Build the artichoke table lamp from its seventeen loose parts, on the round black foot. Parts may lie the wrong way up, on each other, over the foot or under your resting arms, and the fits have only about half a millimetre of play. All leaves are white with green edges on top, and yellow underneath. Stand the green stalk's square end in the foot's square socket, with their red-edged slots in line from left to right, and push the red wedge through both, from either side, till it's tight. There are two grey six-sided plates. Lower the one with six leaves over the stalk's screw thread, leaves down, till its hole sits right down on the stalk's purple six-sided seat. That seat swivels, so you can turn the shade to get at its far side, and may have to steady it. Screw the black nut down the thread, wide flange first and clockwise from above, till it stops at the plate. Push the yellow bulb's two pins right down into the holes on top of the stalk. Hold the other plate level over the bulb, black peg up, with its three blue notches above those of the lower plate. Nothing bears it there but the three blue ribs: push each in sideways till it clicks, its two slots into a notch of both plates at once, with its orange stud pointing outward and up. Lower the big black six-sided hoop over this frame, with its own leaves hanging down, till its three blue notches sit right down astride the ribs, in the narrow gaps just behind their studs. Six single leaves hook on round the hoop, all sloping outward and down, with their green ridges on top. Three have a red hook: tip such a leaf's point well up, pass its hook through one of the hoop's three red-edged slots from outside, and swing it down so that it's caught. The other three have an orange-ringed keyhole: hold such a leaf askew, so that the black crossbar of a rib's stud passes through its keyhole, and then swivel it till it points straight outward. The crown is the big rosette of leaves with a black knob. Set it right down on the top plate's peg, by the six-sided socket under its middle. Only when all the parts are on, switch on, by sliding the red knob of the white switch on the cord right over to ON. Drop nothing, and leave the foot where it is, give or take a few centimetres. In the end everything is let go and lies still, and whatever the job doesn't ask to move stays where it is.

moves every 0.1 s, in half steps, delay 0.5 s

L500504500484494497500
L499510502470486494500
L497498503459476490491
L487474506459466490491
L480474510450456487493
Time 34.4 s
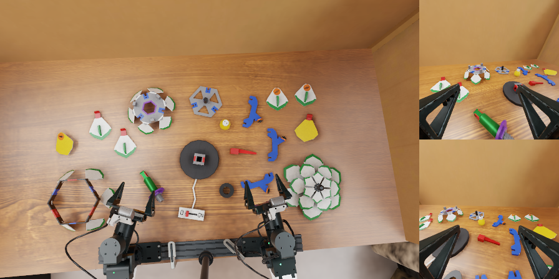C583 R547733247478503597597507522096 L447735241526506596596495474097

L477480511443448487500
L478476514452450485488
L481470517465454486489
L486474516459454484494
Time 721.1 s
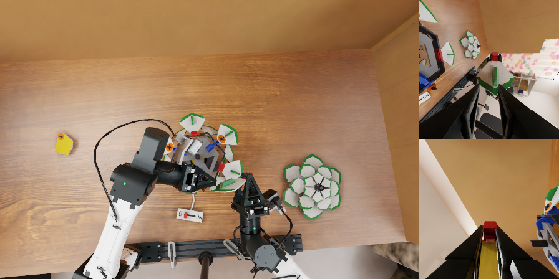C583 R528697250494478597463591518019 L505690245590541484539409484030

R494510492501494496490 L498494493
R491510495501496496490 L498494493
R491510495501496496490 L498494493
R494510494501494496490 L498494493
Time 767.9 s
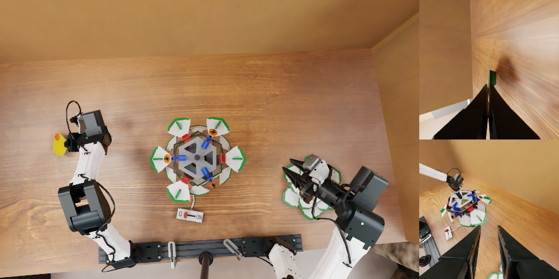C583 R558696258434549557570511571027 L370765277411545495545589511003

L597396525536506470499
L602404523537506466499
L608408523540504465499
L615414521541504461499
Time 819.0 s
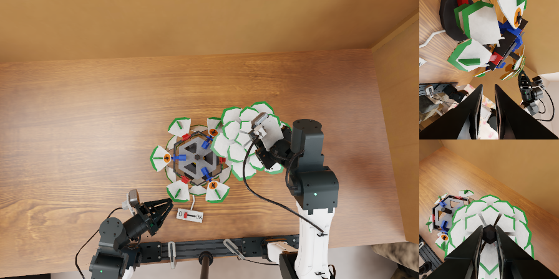C583 R529689278453574547572502569020 L475721230577535553496419558019

R404478448506478506490
R442496467506488506490
R472512482507494505490
R503512486
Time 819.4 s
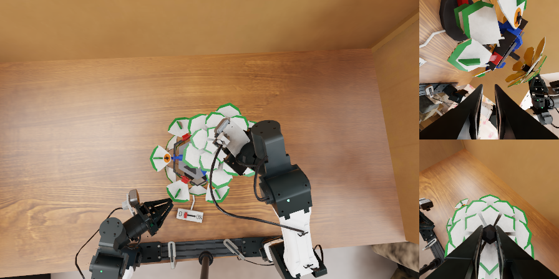C583 R510684273445573540561501580020 L475721230577535553496419558019

R512488483509500505490
R513468481512500508490
R512464483514500509490
R512464485512500508490
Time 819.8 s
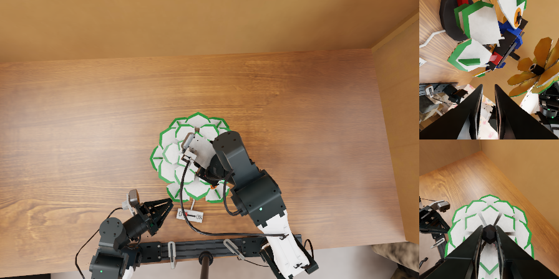C583 R493688267441574532550503587020 L475721230577535553496419558019

R511466487512500508490
R508466488512500508490
R511464487512500508490
R511460487512500508490
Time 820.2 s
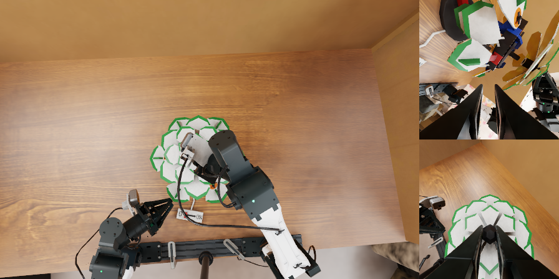C583 R493693267442575532550503586020 L475721230577535553496419558019

R511456487512500508490
R508454488512500508490
R508454488512500508490
R508454488512500508490
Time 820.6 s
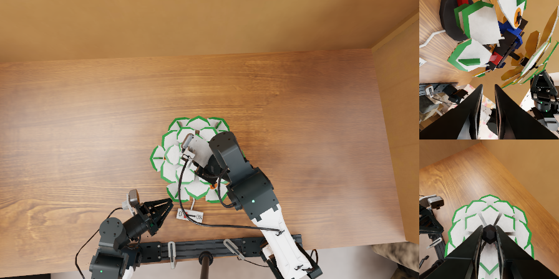C583 R494695267442575532550503586020 L475721230577535553496419558019

R508454488512500508490
R510454489512500508490
R508454488512500508490
R508460490510500508490
R506466494508500507490
R506470496509500505490
R506470496509500505490
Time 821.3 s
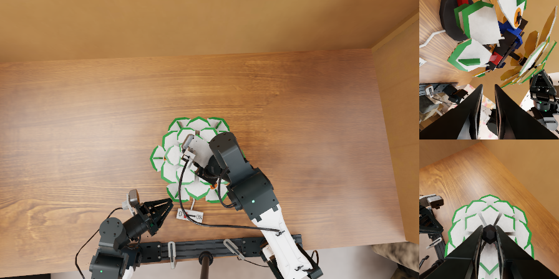C583 R494695266442575532550503586020 L475721230577535553496419558019

R506470496508500507490
R506470496506500506490
R506472496507500505490
R506472494507500505490
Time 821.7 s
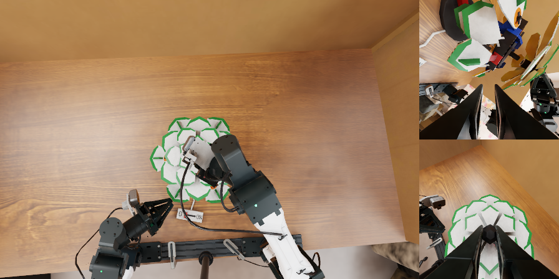C583 R494693266441574533550502586020 L475721230577535553496419558019

R506472494507500505490
R506472494507500505490
R506472494507500505490
R506472494507500505490
R506472496507500505490
R504476495505500504490
R503482499
R502486501
R502486501
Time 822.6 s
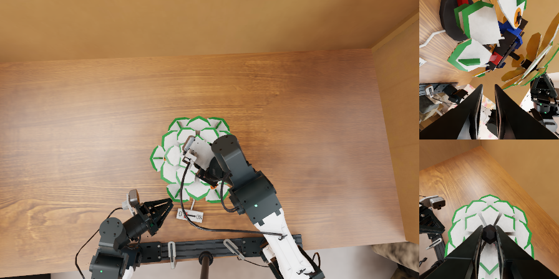C583 R494693266441573533550502586020 L475721230577535553496419558019

R499490502505500504490
R499494502505500504490
R499502502505500504490
R500514500
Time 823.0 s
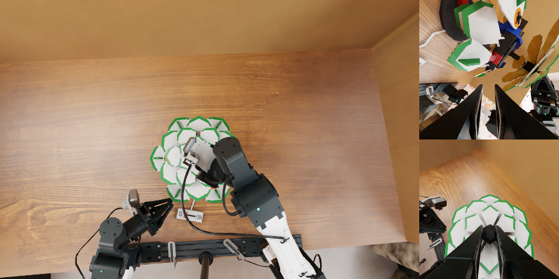C583 R495691265440572534550501586020 L475721230577535553496419558019

R497522501499500502490
R497522501501500503490
R498516499
R499508497
R499504497
R498504499
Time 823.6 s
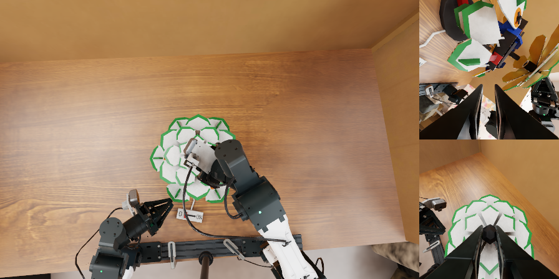C583 R494690265438570537550499586020 L475721230577535553496419558019

R498506499
R498506499
R498506499
R498504499
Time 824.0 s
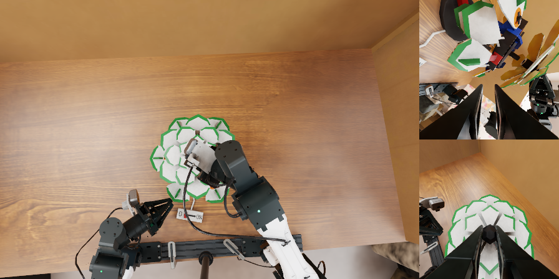C583 R494692265438569538551499586020 L475721230577535553496419558019

R497504501
R498504499
R498504499
R498504499
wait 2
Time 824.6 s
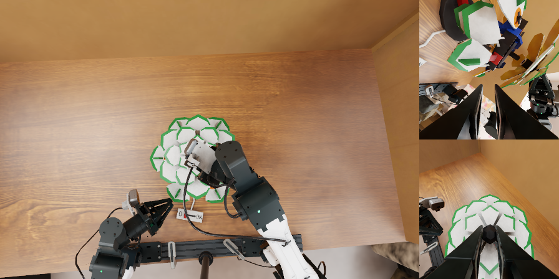C583 R494692265438569538551499586020 L475721230577535553496419558019

R498506499
R496508499496498499490
R496512499
R496512499
R494516498494498498490
R494520498
R494520500
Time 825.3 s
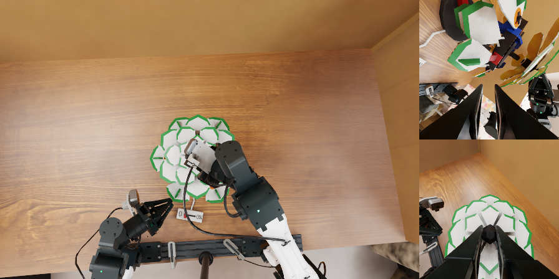C583 R494693265438569538551499586020 L475721230577535553496419558019

R494522500
R494518498
R495516496
R495514496
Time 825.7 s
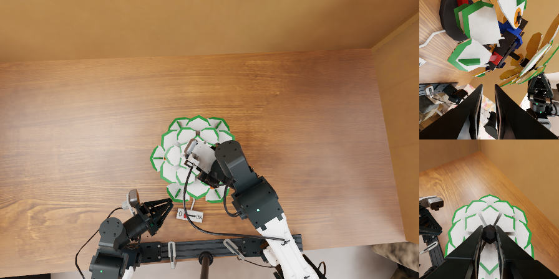C583 R494694265438570537551499586020 L475721230577535553496419558019

R497516497
R497512497
R499508497
hold
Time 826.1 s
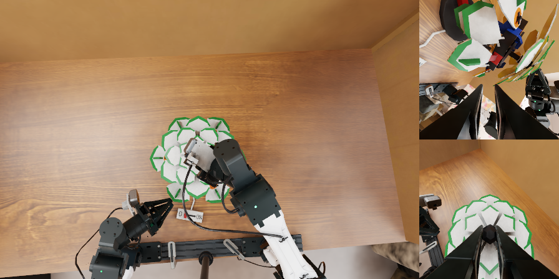C583 R494698266439570536551500586020 L475721230577535553496419558019

hold
hold
hold
hold
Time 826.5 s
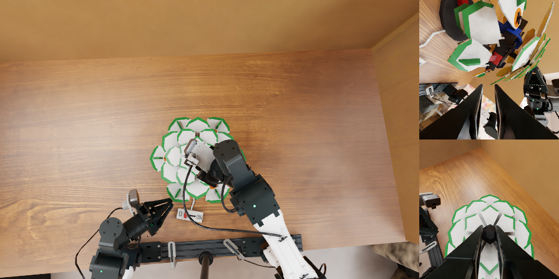C583 R494699265439571535551501586020 L475721230577535553496419558019

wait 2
R498500499
R501502503501502498490
R501508503
R501516503
R502522501503502499490
R502522501
R504520501
R503518503
R501518503
R501518503
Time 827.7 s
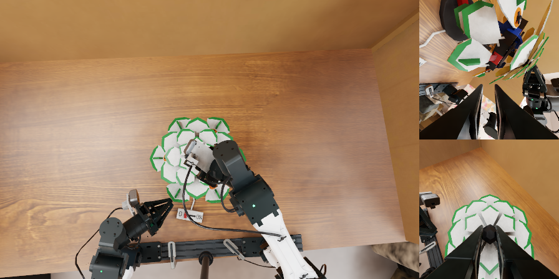C583 R494701265438570536550500586020 L475721230577535553496419558019

R502518501
R504516501
R503512503
R503512503
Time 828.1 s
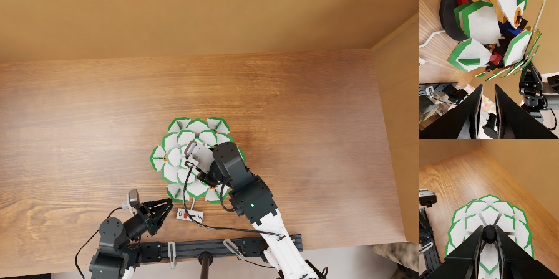C583 R494704265438570536550500586020 L475721230577535553496419558019

R502512505
R502512505
R501510504
R501510504
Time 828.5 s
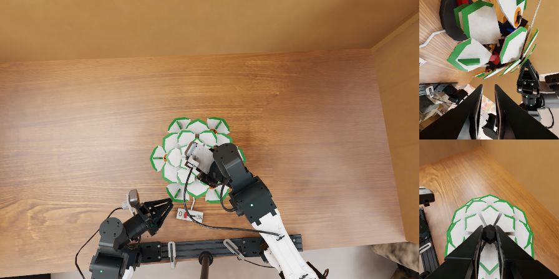C583 R494706265438569537550499586020 L475721230577535553496419558019

R502512505
R502510505
R501512504
R501510504
R502512505
R502512505
R501512504
R501512504
R501512504
R502512505
R502512505
R501510504
R501510504
R501510504
R502510505
R502510505
R501510504
R501510504
R501510504
R501506503499502497524
R499502502499502497524
R499502502499500497518
hold
R501502503
R501502504
R508494501
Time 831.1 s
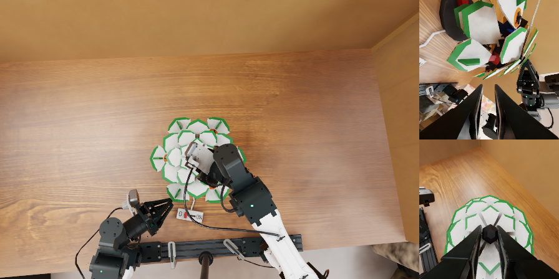C583 R494706265438569537550499586042 L475721230577535553496419558019

R514484496
R525466490
R532444488
R539426486506502502500
R545420486507500505500
R534442495505500504500
R519466500
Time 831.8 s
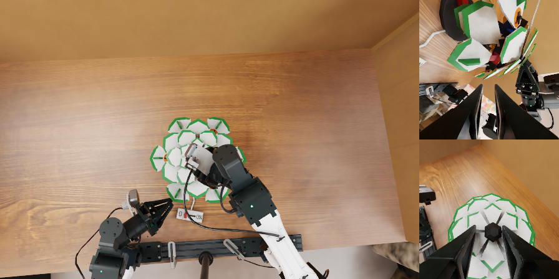C583 R494706263439571535550501587042 L475721230577535553496419558019

R507488505
R509496505
R508496507
R508496507
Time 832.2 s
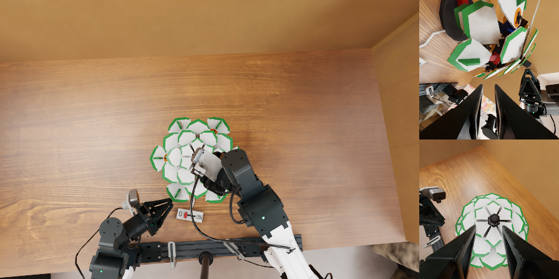C583 R500695259439570536551500586042 L475721230577535553496419558019

R508496507
R508496507
R508496507
R506498506
R502502505
R501504504
R501504504
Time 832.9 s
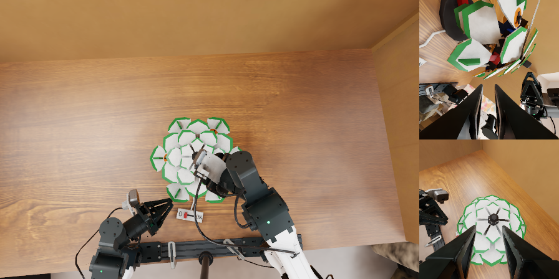C583 R500694259438569536550500587042 L475721230577535553496419558019

R501504504
R500506506
R500506506
R500508506
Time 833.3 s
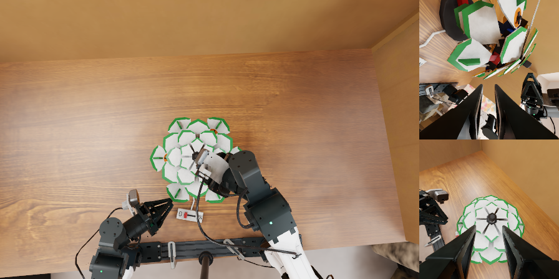C583 R501693259438569537550499587042 L475721230577535553496419558019

R500508506
R500508506
R500508506
R498508506
R498508506
R498508506
R498508506
R499508504
R501508504
R501504503
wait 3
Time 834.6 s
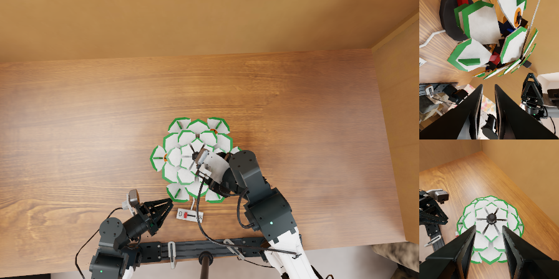C583 R501693260438569537550499587042 L475721230577535553496419558019

R525512500499508497500 L499500496508506513500
R551520501499516497500 L498498493516512527500
R586534496497524497508 L495494490532524547500
R606536493497530497508 L494482492547534559500
R620536489499534496505 L495488490557544568495
R622540490499536496500 L494498492562550572495
R618542490498534495507 L492506493562554572500
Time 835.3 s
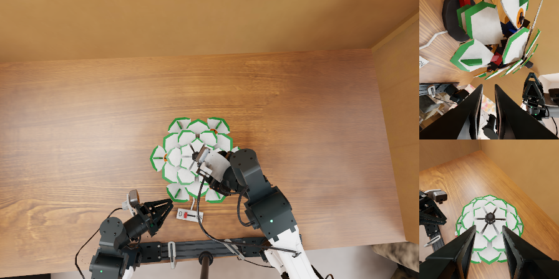C583 R504695261439570537553500585042 L475723229577539551501420560019

R608540493498530495507 L491510495560558572500
R600540492498528495511 L491512497558560571494
R593542488498526495508 L489514496555562568494
R600542486498526495500 L487516495553564567500
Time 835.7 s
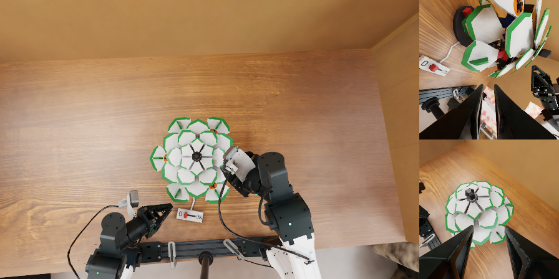C583 R521700260447572545566502575051 L474723226573552545531417546016

R608544487498528495500 L487516495551566566500
R597540489497524497500 L488518498550570564500
R580536490499520497500 L485520499548572563500
R556528492501514498500 L485520499543572559500
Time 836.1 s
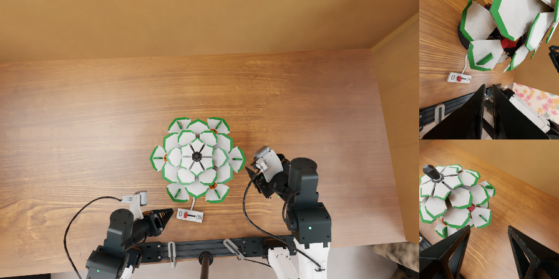C583 R542707260461575553582502558065 L474728222564568536570430509008

R541524491499510497500 L485518499542570557500
R529518491501506498500 L487520500540572556500
R522518491501504498500 L488522498537576557500
R518518491498504499500 L485524499533578556493
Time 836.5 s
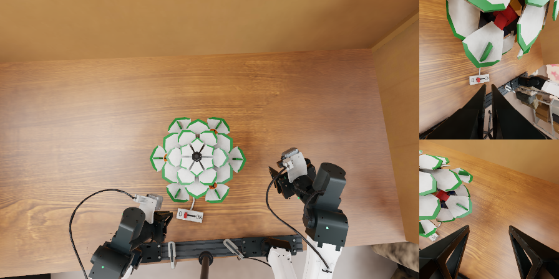C583 R559712259471577557590502543065 L473733219554579530584453474008

R513516492 L485524499532578555493
R511516493500504500500 L485526499530580555500
R510518495 L485528499530582553500
R504516495 L484538499526582553500
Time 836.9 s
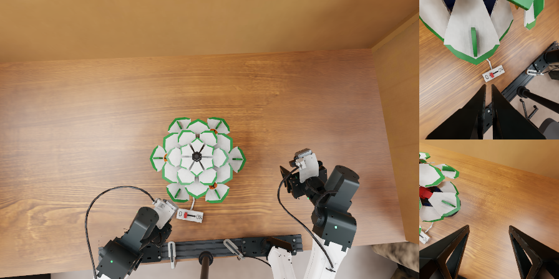C583 R567715259477577559593501536065 L471739216538589524573487433008

R500512494 L482548496521580554500
R496512494 L484558497516570550500
R498512495 L491556501515560543500
R496512494 L502550505510542531500
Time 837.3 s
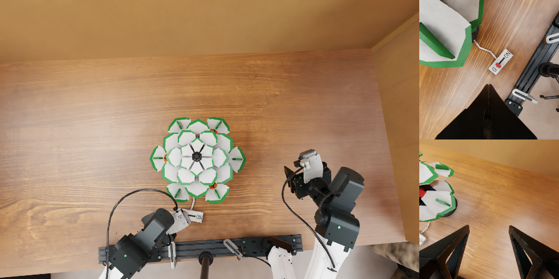C583 R570716259479577560594500534065 L471745214524595522540511409000

R496512494 L510546508507526522500
R496512494 L511538506506512515500
R496512494 L507532505503506510500
R496512494 L503526503502502507500
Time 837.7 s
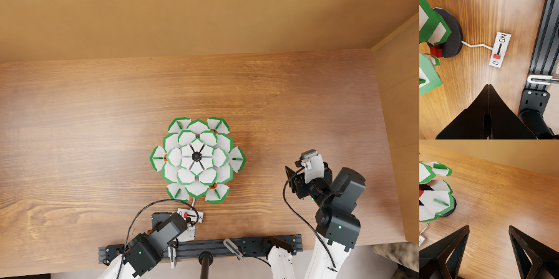C583 R571716259479577560594500533065 L470751213512597523503523403000

R497508497 L501522503502500507500
R497502497 L503522499502500507500
L503522499
L496518499
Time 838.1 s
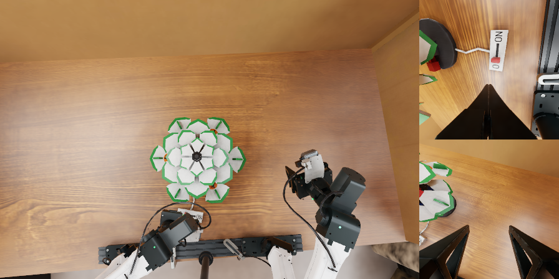C583 R571716258479577560594500533065 L473757215507597525486526404000

L492514499
L492510499
L492510499
L492510499
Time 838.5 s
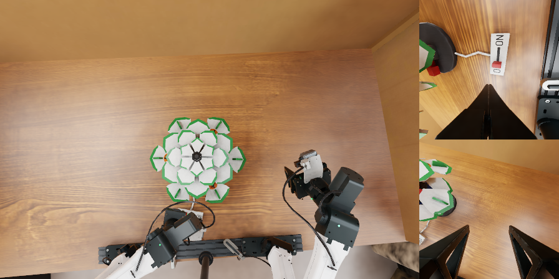C583 R571718258478578559594501534065 L476759215506596525485526405000

L492510499
L492510499
L492508497
L494504498
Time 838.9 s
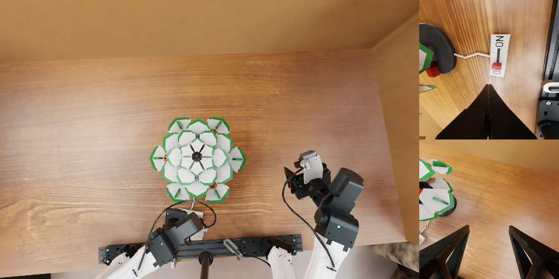C583 R570717258478577560594501534065 L476760216506597525485526405000

hold
hold
hold
L497502503
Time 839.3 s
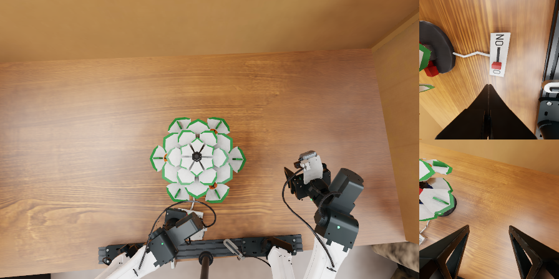C583 R570717258478577560594501534065 L475761215504597526485526405000

L494500504
L494520504
L494538504
L490552503
L489556502
L497548497
L505540493499504502500
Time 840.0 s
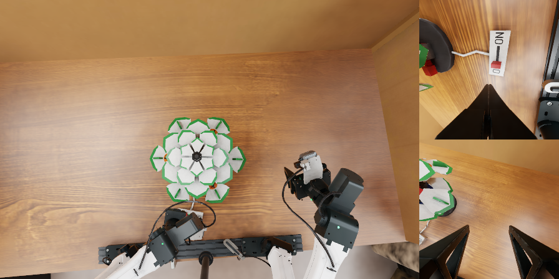C583 R570717258478577560594501534065 L475762216505596526485527405000

L520516496501502498500
L531496502501502496500
L535490504
L542484508504498495500
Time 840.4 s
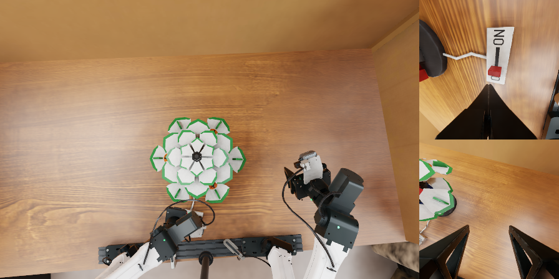C583 R570717258478577560594501534065 L475771216505596527485527405000

L546482508503498492500
L546482508503498491500
L547482506501498490500
L549482504501498490500
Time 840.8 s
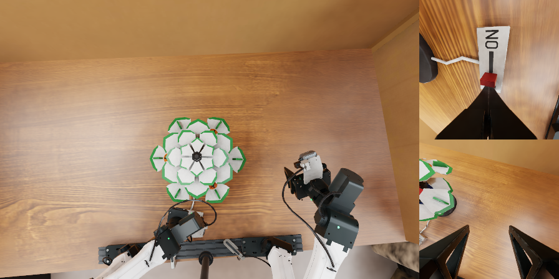C583 R570717258478577560594501534065 L476774215503597526483526405000

L551484505501500492500
L549484504501500492500
L540484506501500490500
L534484506501498490500
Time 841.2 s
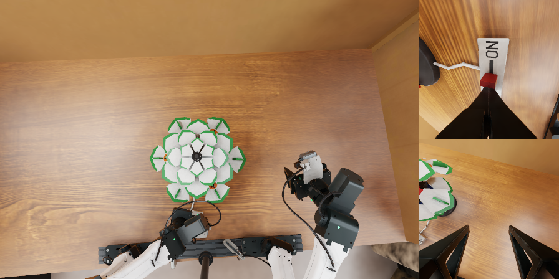C583 R570717258478577560594501534065 L479774214503596527484527405000

L530484506501500492500
L527484507501500492500
L514482509501500492500
L500482511501500492500
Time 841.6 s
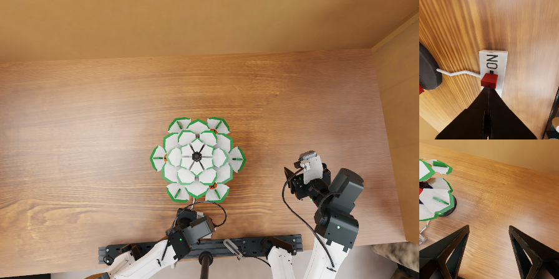C583 R570717258478577560594501534065 L483774214503596527484527405000

L486468510500502494500
L472454507
L466444501
L469440498499504497500
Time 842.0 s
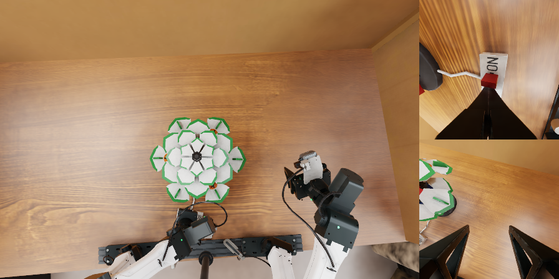C583 R570717258478577560594501534065 L483774214503596527484527405000

L475436498
L484428503500504494500
L503440510501504490500
L515458512502504488500
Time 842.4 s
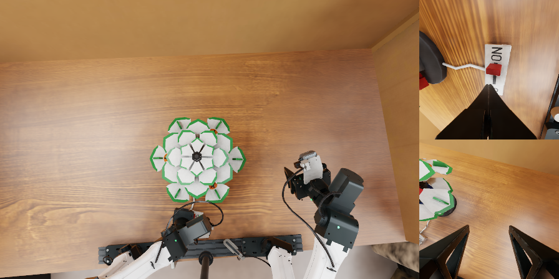C583 R570717258478577560594501534065 L478769215503596528485528405000

L517474506501504492500
L515478505499504491500
L517478506499502491500
L517478506501502492500
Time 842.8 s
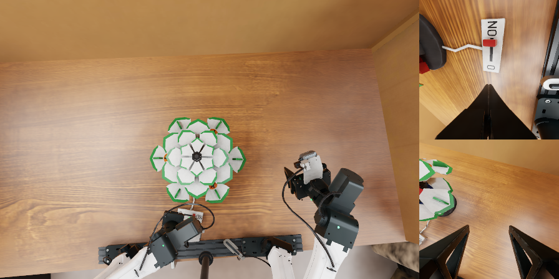C583 R570717258478577560594501534065 L472761214500596527484526405000

L517476506501502492500
L517476506501502492500
L517478506501502492500
L517478506501502492500
